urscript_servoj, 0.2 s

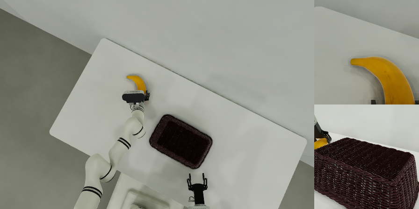R joints -39 107 -133 -108 28 5 -31, 269 -140 78, 79 33 -51, 41 -91 5, 58. L joints -52 -116 94 29 1 -44 -58, 553 281 27, 55 24 -80, 39 -92 0, 59. Camera 392 124 1292, 11 4 -99, 38 -92 0
servoj([-0.6753, 1.8641, -2.3256, -1.8784, 0.4917, 0.0889, -0.5473]) # right
rq_move(5) # right
servoj([-0.9116, -2.0182, 1.6454, 0.5126, 0.0177, -0.7652, -1.0195]) # left
rq_move(3) # left

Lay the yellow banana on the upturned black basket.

rq_move(0) # right
servoj([-0.9995, -2.0238, 1.6301, 0.3373, 0.0046, -0.6638, -1.0353]) # left
rq_move(173) # left
